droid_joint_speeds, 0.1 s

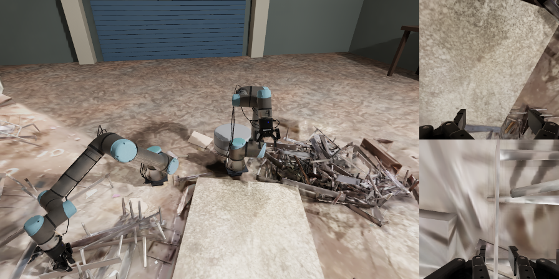R joints 43 -44 71 -111 -78 -138, 632 -708 80, 7 22 -97, -100 0 -7, 36. L joints 71 -127 113 -104 -81 -15, 377 360 486, 48 0 -88, 2 100 1, 88. Camera 1375 -144 1206, -84 15 -53, 17 98 0

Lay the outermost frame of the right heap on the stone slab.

[0.03, 0.10, 0.07, -0.17, 0.00, 0.03, 0.59, 0.00, 0.00, 0.00, 0.00, 0.00, 0.00, 0.00]
